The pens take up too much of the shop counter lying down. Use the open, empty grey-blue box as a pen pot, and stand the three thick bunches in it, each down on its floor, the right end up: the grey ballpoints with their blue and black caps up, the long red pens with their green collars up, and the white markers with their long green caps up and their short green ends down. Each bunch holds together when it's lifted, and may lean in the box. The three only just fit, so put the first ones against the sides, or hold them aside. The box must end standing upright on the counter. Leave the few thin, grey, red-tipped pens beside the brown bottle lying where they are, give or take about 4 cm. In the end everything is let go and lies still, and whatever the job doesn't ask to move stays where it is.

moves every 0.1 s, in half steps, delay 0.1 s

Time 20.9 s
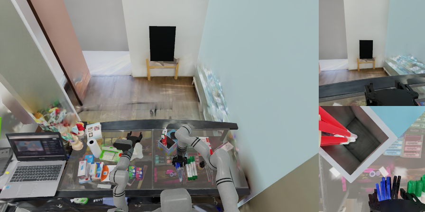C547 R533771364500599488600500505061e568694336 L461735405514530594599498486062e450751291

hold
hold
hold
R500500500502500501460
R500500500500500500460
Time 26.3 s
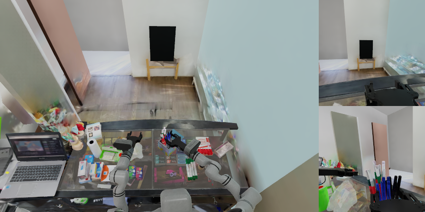C547 R514738398430515570571506570052e610735303 L461735405514530594599498486062e450751291

R498516501
R498514501
R498514501
R498514501
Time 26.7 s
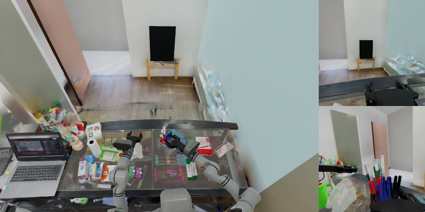C547 R513741398430515570571506570052e609736302 L461735405514530594599498486062e450751291

R499510502
R500508500
R500508500
R500506500
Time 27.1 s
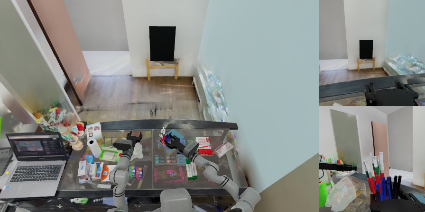C547 R513743399430515569571506570052e609736302 L461735405514530594599498486062e450751291

hold
hold
hold
R500500500500502500514e493508494
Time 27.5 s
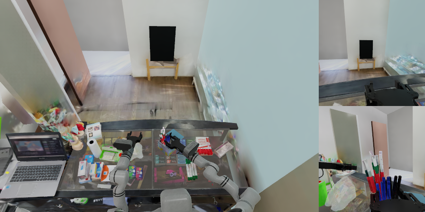C547 R513744399430515570571506570052e609736302 L461735405514530594599498486062e450751291

R500500500500502500511e493508494
R499500498500500500509
hold
hold
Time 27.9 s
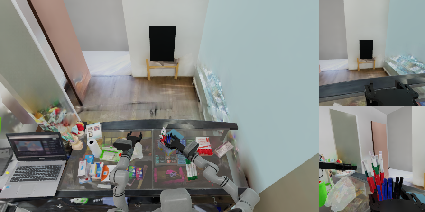C547 R513744399430515570571506570062e608737302 L461735405514530594599498486062e450751291

hold
hold
R512496487
R526494474
